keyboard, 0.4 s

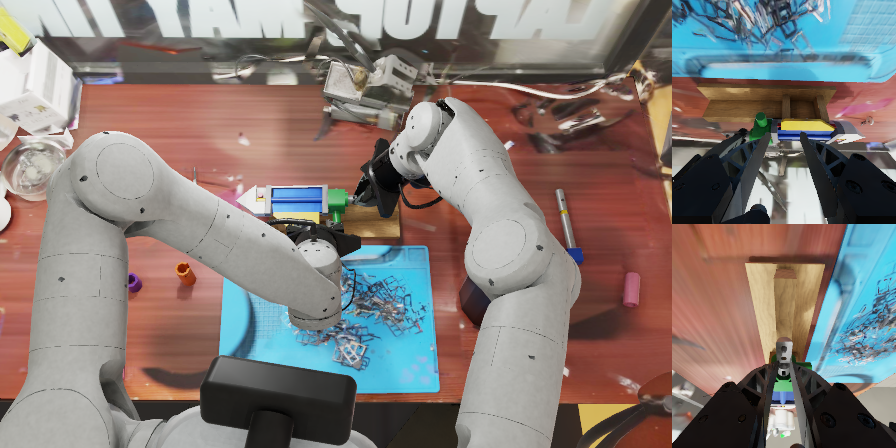R 39 1034 526, -49 87 0, 1 0 -100, 16. L -34 1012 463, -1 70 71, -100 2 -3, 43. Camera 1121, 0 91 42, 100 0 0

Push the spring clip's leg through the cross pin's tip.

R> x16 L> a78 r41 w90 i1 q3
